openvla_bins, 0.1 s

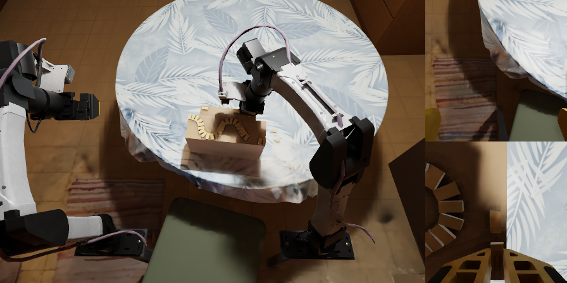R 101 -102 805, -17 30 94, 12 -94 32, 8. L -357 -82 669, 5 1 100, 100 -2 -5, 93. Camera 841, -2 -49 -87

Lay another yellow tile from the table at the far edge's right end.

128 128 128 128 129 129 12 128 128 128 128 128 128 255
